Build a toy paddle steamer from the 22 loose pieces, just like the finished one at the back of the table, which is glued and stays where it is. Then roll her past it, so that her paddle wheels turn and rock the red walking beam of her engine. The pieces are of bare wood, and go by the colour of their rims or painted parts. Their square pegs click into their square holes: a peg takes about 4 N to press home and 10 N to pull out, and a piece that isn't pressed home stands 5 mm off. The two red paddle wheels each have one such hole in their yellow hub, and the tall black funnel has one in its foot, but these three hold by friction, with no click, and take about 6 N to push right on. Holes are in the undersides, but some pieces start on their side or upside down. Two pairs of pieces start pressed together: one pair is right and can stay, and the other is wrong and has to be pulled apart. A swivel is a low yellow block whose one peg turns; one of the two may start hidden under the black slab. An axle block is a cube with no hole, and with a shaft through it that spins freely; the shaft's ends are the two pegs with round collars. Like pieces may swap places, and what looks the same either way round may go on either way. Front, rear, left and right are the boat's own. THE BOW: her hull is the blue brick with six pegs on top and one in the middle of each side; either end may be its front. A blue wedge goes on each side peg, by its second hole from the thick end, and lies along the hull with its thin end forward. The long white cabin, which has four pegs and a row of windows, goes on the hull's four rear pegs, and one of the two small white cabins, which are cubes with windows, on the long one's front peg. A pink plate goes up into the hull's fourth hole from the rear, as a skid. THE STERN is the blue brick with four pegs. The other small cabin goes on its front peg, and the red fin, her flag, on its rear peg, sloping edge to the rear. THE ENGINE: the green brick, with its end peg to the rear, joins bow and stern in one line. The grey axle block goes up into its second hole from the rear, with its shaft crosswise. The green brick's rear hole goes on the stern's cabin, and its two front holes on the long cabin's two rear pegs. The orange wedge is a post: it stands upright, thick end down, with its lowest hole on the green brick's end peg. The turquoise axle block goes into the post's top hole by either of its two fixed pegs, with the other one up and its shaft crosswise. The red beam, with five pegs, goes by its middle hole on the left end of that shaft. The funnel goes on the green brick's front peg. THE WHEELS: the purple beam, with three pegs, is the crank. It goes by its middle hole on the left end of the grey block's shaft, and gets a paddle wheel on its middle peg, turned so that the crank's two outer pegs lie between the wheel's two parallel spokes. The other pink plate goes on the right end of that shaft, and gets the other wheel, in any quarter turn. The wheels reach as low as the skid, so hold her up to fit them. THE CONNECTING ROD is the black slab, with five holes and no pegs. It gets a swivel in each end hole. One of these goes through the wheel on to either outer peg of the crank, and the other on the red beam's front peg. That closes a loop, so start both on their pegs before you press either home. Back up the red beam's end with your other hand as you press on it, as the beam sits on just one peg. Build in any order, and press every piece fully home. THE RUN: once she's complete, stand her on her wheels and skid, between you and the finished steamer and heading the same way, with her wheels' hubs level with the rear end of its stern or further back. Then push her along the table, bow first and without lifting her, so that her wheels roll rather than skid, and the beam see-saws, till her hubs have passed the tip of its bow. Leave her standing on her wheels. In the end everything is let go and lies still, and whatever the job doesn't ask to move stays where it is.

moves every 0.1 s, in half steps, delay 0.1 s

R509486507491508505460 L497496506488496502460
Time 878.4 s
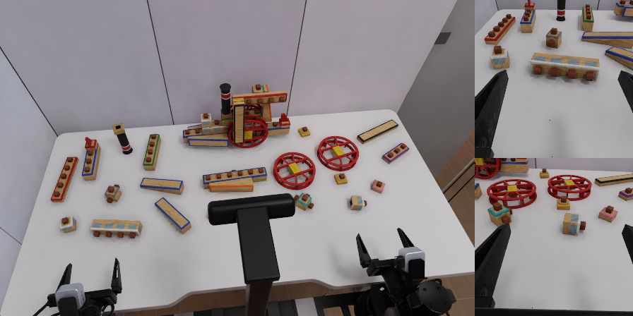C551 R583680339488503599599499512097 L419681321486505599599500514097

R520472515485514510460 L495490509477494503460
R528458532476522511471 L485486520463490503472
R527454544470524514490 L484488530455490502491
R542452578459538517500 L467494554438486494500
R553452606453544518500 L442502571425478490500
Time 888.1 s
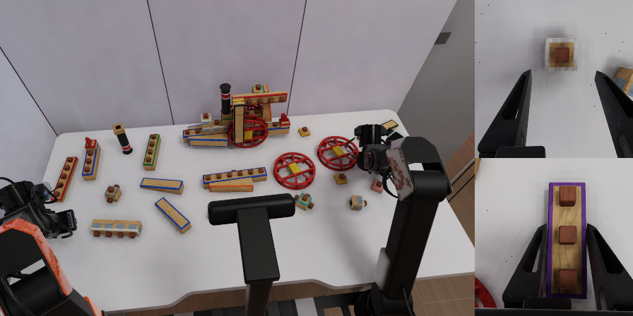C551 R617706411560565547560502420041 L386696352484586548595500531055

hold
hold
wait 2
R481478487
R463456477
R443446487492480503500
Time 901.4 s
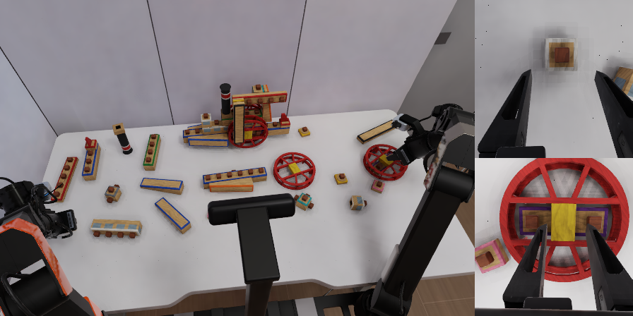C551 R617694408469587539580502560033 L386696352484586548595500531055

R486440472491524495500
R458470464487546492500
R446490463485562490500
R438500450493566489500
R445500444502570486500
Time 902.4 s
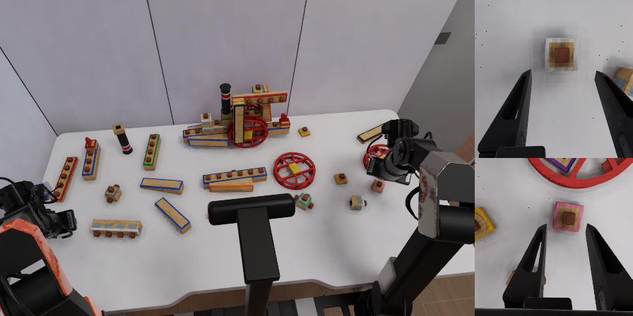C551 R603694386520590539591497459033 L386696352484586548595500531055

R501526496510510499500
R505518507506504501500
R504508501
hold
R502496502
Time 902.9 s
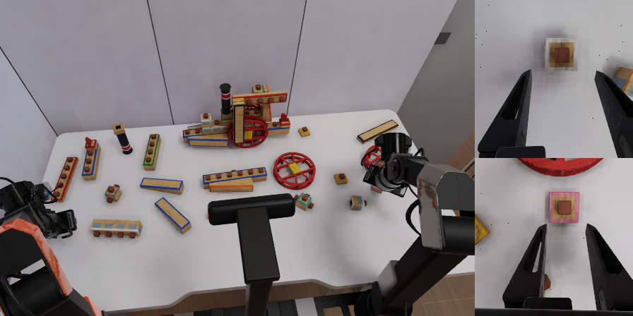C551 R603697384525587543587500450033 L386696352484586548595500531055

R500496502
R500496502
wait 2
R500498502500500500521
R500498502500500500521
R500500500500500500512
hold
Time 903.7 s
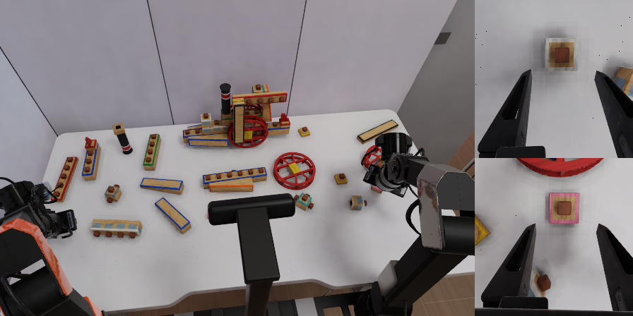C551 R603697384524587543587500450053 L386696352484586548595500531055

hold
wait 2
R501512506
R504524513
R506530513
R505530507
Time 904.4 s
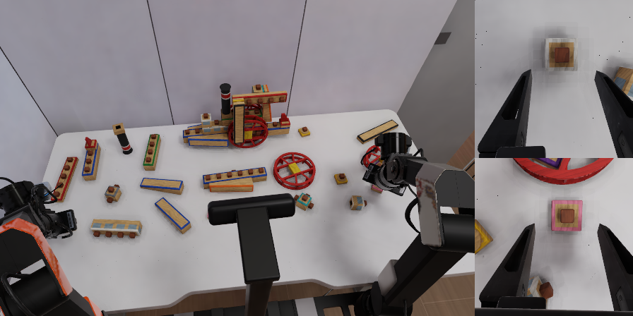C551 R604699386524586545587501450054 L386696352484586548595500531055

R507530509
R507532511
R507532509
R505528507
R504518503
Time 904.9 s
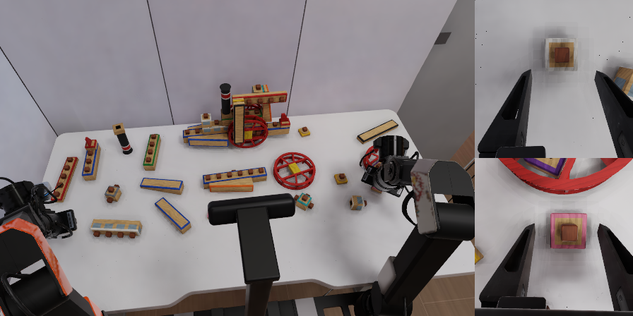C551 R605705389524586544587501450054 L386696352484586548595500531055

R502510500
R500506498
R500504498
hold
R502504500
R502504500
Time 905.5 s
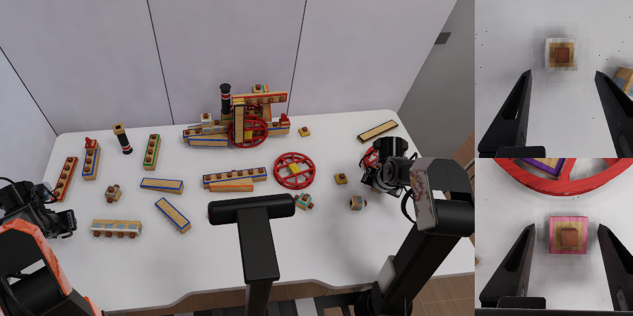C551 R605706389524587544587501450054 L386696352484586548595500531055

hold
hold
hold
hold
R500500500500500500460
R500500500500500500460
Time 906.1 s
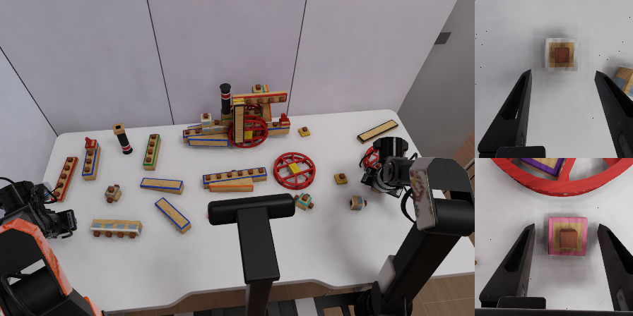C551 R606707389524587543587500450047 L386696352484586548595500531055

R500500500500500500460
R500500500500500500471
R500500500500500500471
R500500500500500500471
R500480500
R500460502
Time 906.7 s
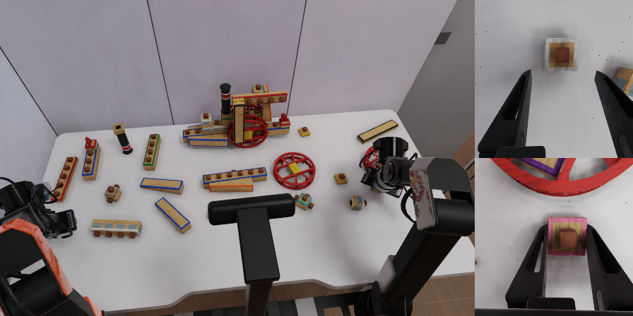C551 R605707389524587543587500450031 L386696352484586548595500531055

R499454504
R501452506
R500472502
R500484502
R500494500
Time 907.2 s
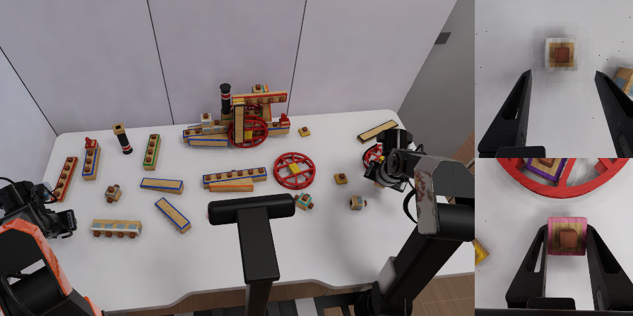C551 R606700389524587542587500450031 L386696352484586548595500531055

R500494502
R500494502
R500494502
R500496500
hold
hold
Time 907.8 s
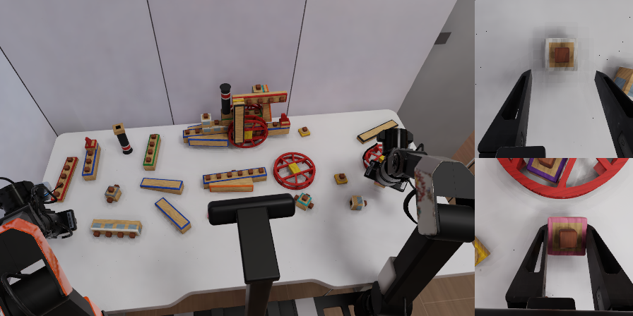C551 R606699389524587543587500450031 L386696352484586548595500531055

hold
R487482521500492500490
R474464541498484502490
R443466581500466502490
R422482603500454502490
R403514610498450502490
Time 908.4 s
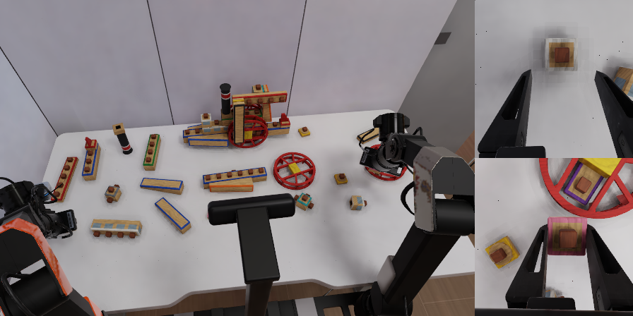C551 R598692399516586548594501465031 L386696352484586548595500531055

R399536608498450500490
R406556585496458499490
R421562566496466499490
R455566534496480499490
R482568514496494499490
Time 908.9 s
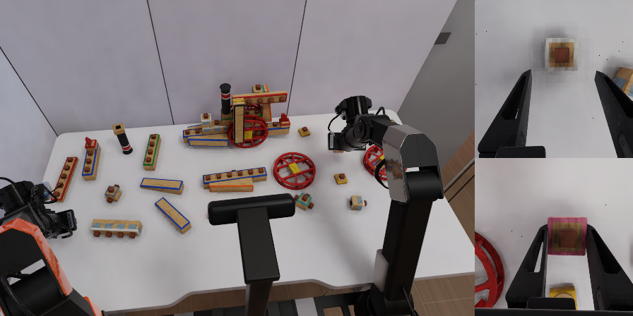C551 R577697420498586551600501501031 L386696352484586548595500531055

R498548498
R499524496
R498510498
R498504500
R498504500
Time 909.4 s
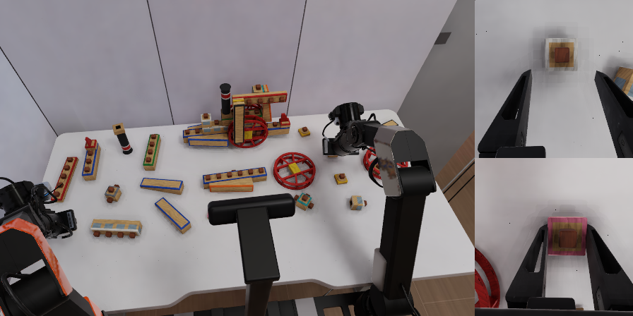C551 R576705421498587549600501503031 L386696352484586548595500531055

R498504500
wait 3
R502510500
R506516501500502502490
R506512499
R504508499
hold
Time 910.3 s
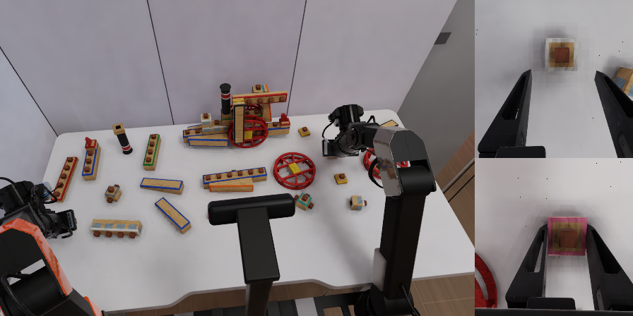C551 R576706421498587550600501503031 L386696352484586548595500531055

hold
hold
R502502500500502502522
R502502500500502500522
R502500500500500500518
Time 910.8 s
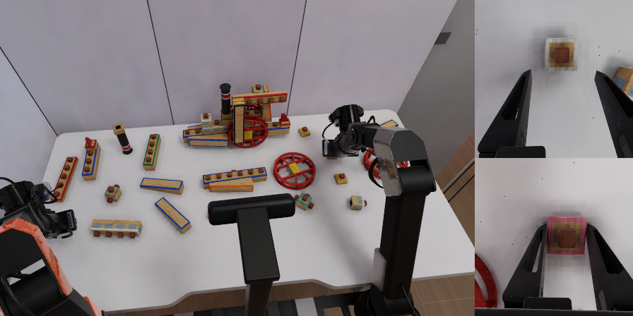C551 R576706421497587550600502502041 L386696352484586548595500531055

hold
hold
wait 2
R500472486
R500444472502498498500
R469430462498490498500
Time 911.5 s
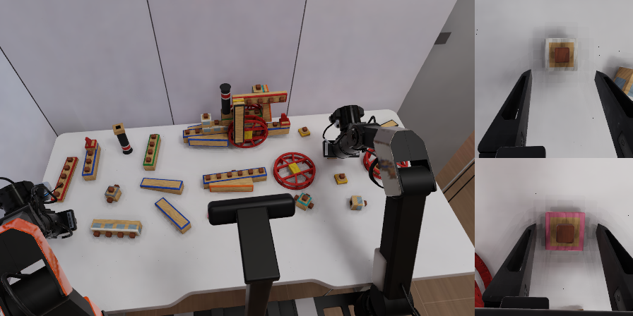C551 R576706418498588548600502502052 L386696352484586548595500531055

R439424460498480498500
R396442448490468499500
R377456438484460498500
R380464434484460496500
R396468434486464496500
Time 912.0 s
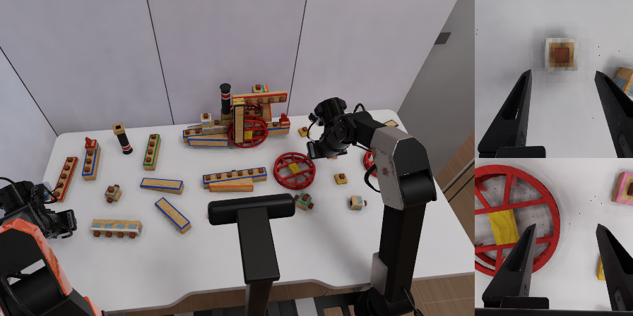C551 R557693405490592538597501523052 L386696352484586548595500531055

R434496461490476497500
R463522489496488497500
R488526500
R494514497
hold
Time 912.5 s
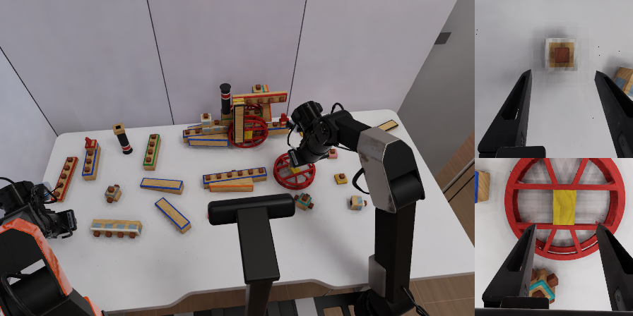C551 R545694399487594531593501537052 L386696352484586548595500531055

hold
hold
R497512506500500500495
R497526510500502500495
R497532510
R499534508
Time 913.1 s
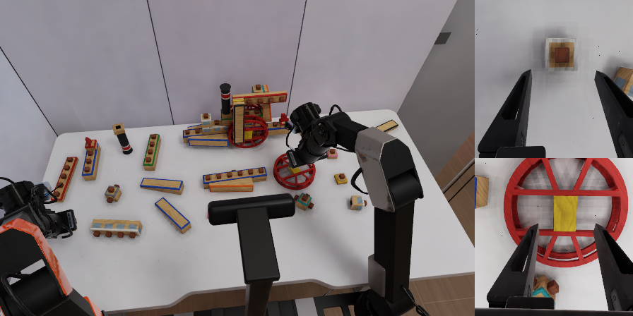C551 R544696400487594532593501537047 L386696352484586548595500531055

R499532510
R499532510
R499530508
R499528506
R501518504
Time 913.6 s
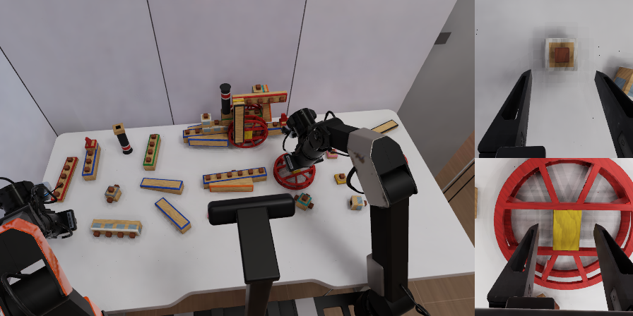C551 R543702402487594532593501537047 L386696352484586548595500531055

R502508502
hold
hold
hold
R502502500500502500460
R502502500500502500460
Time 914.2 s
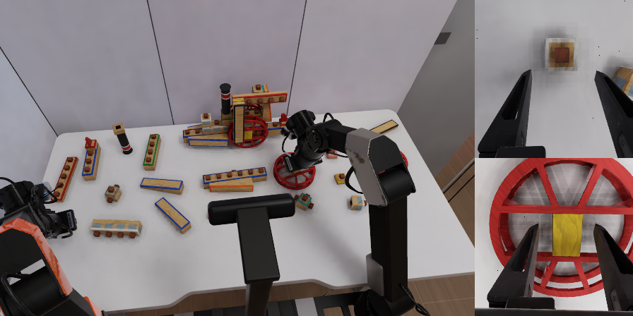C551 R543704402487594531593501536040 L386696352484586548595500531055

R500500500500500500468
R500500500500500500477
R500500500500500500477
R502500500500500500477
R498478500
R496458499502498502490
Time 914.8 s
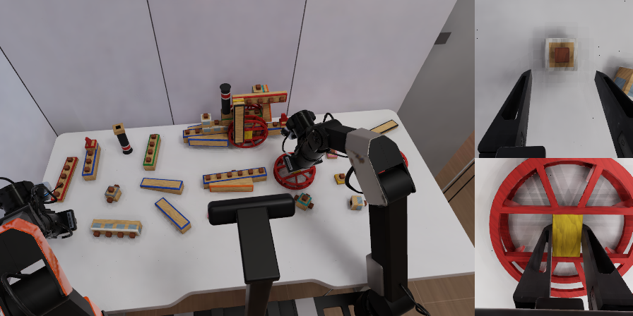C551 R543704402487594531593501536024 L386696352484586548595500531055

R496452501
R496454503
R496470501
R496484501
R498494498
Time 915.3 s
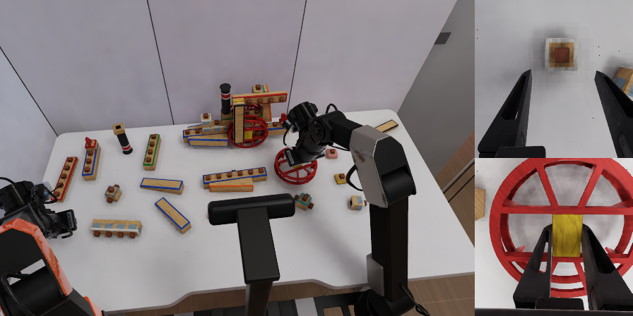C551 R543697403487594531593501536024 L386696352484586548595500531055

R498494500
R498494500
R498494500
R498496500
hold
hold
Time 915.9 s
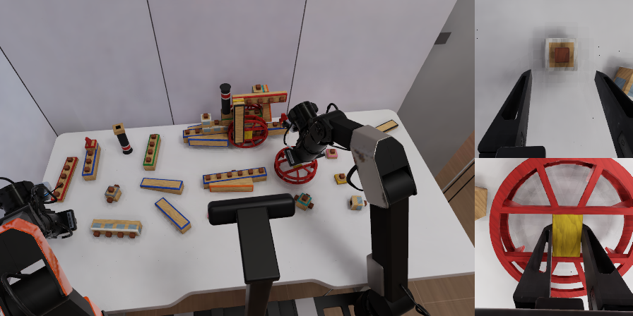C551 R543697403487594531593501536024 L386696352484586548595500531055

hold
R518496518500510500490
R537492539500520498490
R568488563500534498490
R587486576498542500490
R594496569498542500490
R589504560498538498490
